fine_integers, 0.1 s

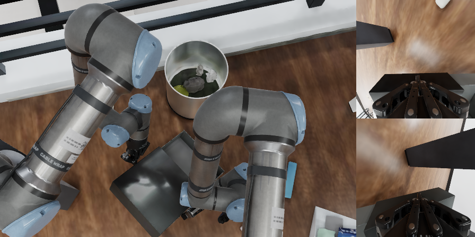R 165 -189 160, -69 36 -63, -61 19 77, 0. L 243 75 163, -49 -11 -86, 85 -28 -45, 1. Camera 121 -185 1597, 24 13 -96, 49 -87 0
16471,-18895,16014,14294,-20740,-10587,15,24322,7467,16333,-22483,-17312,6924,64

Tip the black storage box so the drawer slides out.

17220,-19392,14291,15225,-21048,-9781,0,23121,6264,14541,-22888,-18343,6601,3
